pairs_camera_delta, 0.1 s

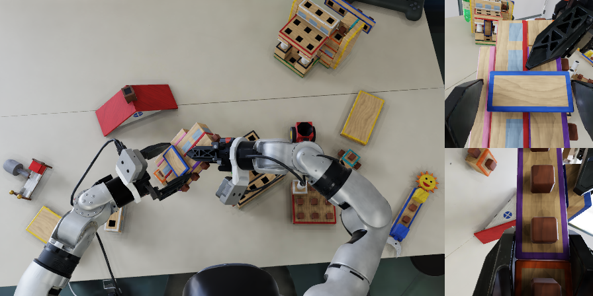R -49 13 815, -84 -1 54, -53 -10 -84, 31. L -89 26 805, 83 -46 33, 56 71 -43, 75. Camera 950, 0 -31 -95

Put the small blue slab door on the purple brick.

R: position x=+0 y=+0 z=+0 grip=-14 | L: position x=-12 y=+7 z=-4 rotation rx=+0.1 ry=+0.1 rz=+0.3 grip=+1
